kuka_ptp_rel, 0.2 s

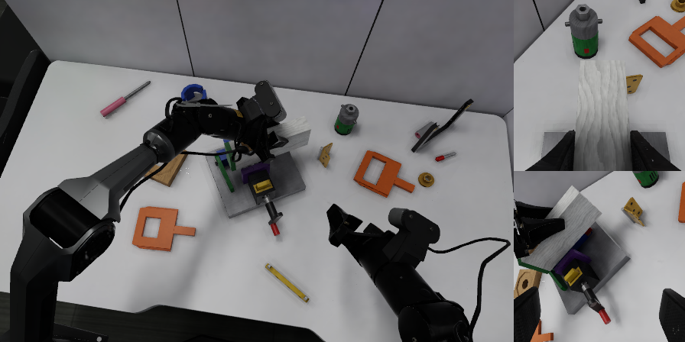R joints 23 63 -36 15 16 28, 297 -176 235, 71 36 -60, -8 -81 -58, 81. L joints -27 128 -106 -38 39 57, 486 -26 147, 34 -60 -72, -86 -51 2, 35. Camera 101 -46 870, 38 6 -92, 16 -99 0

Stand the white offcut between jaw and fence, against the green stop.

R: PTP_REL {A1 -0.18, A2 -0.56, A3 0.45, A4 0.98, A5 0.39, A6 -1.46}
R: GRIP(80.9)
L: PTP_REL {A1 -0.12, A2 0.15, A3 -0.24, A4 0.77, A5 0.06, A6 -0.66}
L: GRIP(0.0)
